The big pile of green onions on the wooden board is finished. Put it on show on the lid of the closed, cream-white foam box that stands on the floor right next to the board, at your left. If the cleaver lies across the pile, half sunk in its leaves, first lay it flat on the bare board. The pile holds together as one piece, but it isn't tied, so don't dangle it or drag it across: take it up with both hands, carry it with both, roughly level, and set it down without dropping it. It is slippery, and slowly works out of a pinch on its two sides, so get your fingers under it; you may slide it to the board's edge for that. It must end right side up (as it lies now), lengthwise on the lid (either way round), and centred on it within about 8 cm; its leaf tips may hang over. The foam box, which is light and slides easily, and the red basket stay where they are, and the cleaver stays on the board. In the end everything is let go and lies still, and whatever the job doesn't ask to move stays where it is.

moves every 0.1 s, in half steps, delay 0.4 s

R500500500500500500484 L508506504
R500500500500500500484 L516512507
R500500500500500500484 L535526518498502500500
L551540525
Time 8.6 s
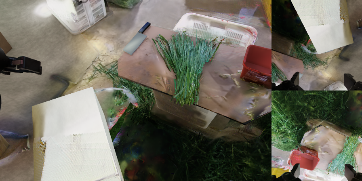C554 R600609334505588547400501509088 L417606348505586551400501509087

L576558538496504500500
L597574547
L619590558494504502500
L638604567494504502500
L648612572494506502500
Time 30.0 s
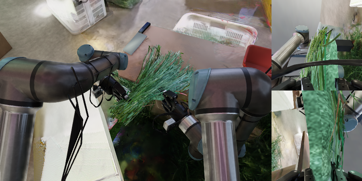C554 R510700392448500585513401508033 L480697372567505426496600504041

R387496454500468500490 L414500423500466500490
R371496447500462500490 L403500413500462500490
R359494444502458500490 L395500406500458500490
R352494440502456500490 L392498402500456500490
R348494438502456500490 L390498402500456500490
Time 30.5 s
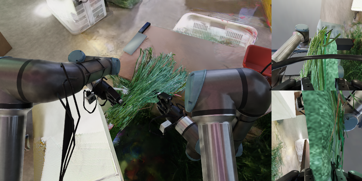C554 R502700389441501581513401510033 L473697366573505432496600503041

R346494438502456500490 L390498402500456500490
R346494438502456500490 L393498404500456500490
R344494438500456500490 L393498406500454500490
R344494438500456500490 L395498410500454500490
R344494438500456500490 L397498412500454500490
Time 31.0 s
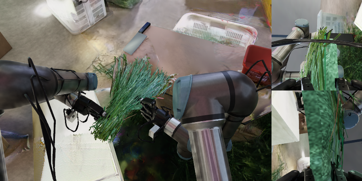C554 R481700380425501567510401512033 L457697353586505449496600503041

R348496440500456502490 L399498415498456500490
R351498444500456502490 L404500421498456500490
R359502448498458502490 L410500429496458500490
R365504451496458500490 L416500437494458500490
R374508459492460500490 L425500446492460498490
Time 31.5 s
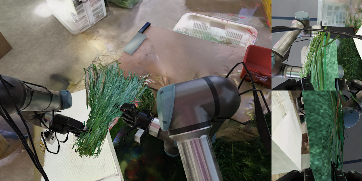C554 R458699371412501548507401514033 L441696339595505470495600502041

R382510462490462501490 L431500454490460499490
R390514470488464501490 L438500463488462499490
R398516474486464499490 L444500469486464499490
R405520477486466499490 L449502475484466499490
R411522479486468499490 L451504479484468499490
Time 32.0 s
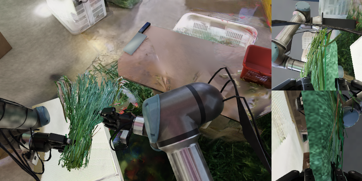C554 R437699364404501527504402517033 L427696328599505491495600499041

R417524481488472499490 L451508481486472499490
R423524480488476501490 L453510483488476499490
R433524482492482500490 L457514484490480499490
R441526483492486500490 L459516486492484500490
R453524487496490500490 L465518488494490500490
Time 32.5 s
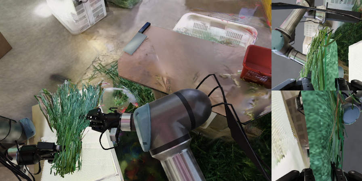C554 R421702360400502509500403524033 L419696324599504509496600491041

R463522488498494500490 L471520490496494500490
R473518491 L477518491
R482516493 L484514495
R488512495 L490510497
R494508496 L494508498
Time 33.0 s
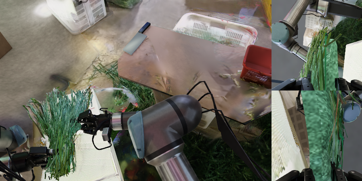C554 R411705357400503500497404529033 L412698321598505519498599486041

R496506498 L496506498
R498504498 L498504500
hold
hold
hold
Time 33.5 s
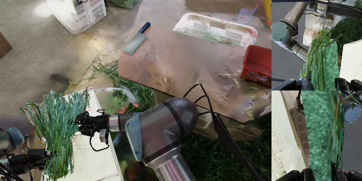C554 R409707356400503499497404529033 L410699320598505519498599485041

hold
R500502500502498498540 L502504500500500504537
R498502498504498498540 L504508500502500506537
R496504498510498493540 L508518502505500516537
R494506496515498489540 L514526501507502524536
R492506496523498485538 L518536501510504536532
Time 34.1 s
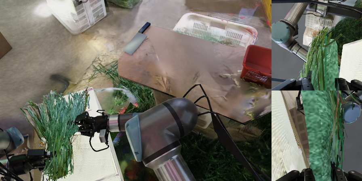C554 R408707356400503499497404529033 L410700320598505519498599485041

R490506499529498480524 L522544501510504543516
R490508499533496478510 L522548501509504550500
R488510497535496476505 L520550501507504552500
R488512497533496474500 L516548501503502552500
R488514497529496474500 L510546501499502552500
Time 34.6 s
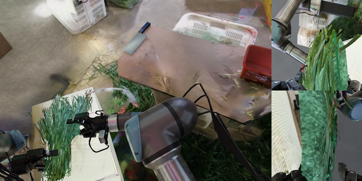C554 R408708355400507498493403523071 L411703321597514519488599488077

R488516497523496473500 L504542502497500552500
R488518497517498473500 L500538500495500552500
R490520499511498473500 L492534498493500548500
R490522499507500474500 L486528497493500546500
R492520500505500476500 L474522495492500538500
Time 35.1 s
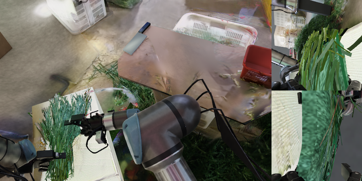C554 R406710355402519498481402506078 L413711320591539517462592491077

R494518500503500478500 L464516492494500534500
R498514502501500478500 L449510491495500526500
R500512502501500478500 L441504487497500520500
R508510502501500474500 L435490488497500514500
R514510501500500470500 L431478486499500510500
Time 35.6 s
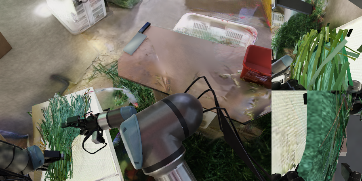C554 R404713355405532498468405500078 L412716320578560515441580488077

R524512501500500464500 L431456486498500506500
R534512500500500460500 L433438486
R546510501500502460500 L437420487
R558506499500500462500 L439408487500500502500
R572486500500500468500 L445408487
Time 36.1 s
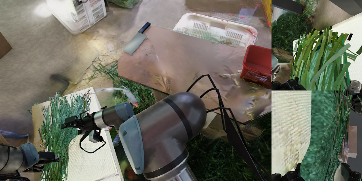C554 R404715355410544498456410499078 L403716319571569514433573487077

R582470499501500474500 L451412489
R594440503501500480500 L461428490500500502500
R600416502499502484500 L469442492
R596404503499502486500 L482462493
R592400501499502488500 L490476497
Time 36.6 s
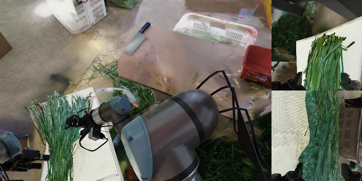C554 R410716355420560498440420499078 L393705317570570514432572486077

R576414502499502490500 L496486498
R562430501500500494500 L498492498
R544454500 L500496498
R528474500
R518486499
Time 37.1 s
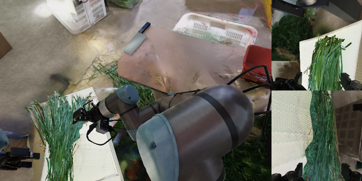C554 R423704355425566499434425499078 L389697316570570514431571486077

R510494499
R508498500
R506500502
R504502502
hold
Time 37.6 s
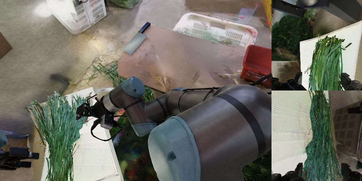C554 R429697355426568499432426499078 L389696316570570514431571486077

hold
hold
hold
hold
hold
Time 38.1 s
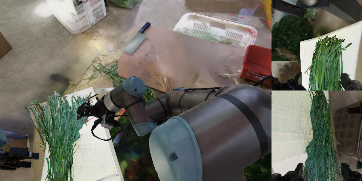C554 R430696355427568499432427499078 L389696316570570514431571486077

hold
hold
hold
hold
hold
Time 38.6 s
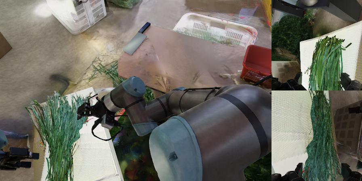C554 R430696355427568499432427499078 L389696316570570514431571486077

hold
hold
hold
hold
hold
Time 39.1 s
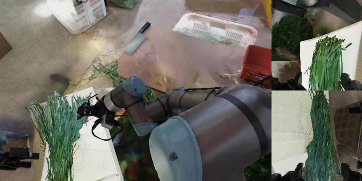C554 R430696355427568499432427499078 L389696316570570514431571486077

done
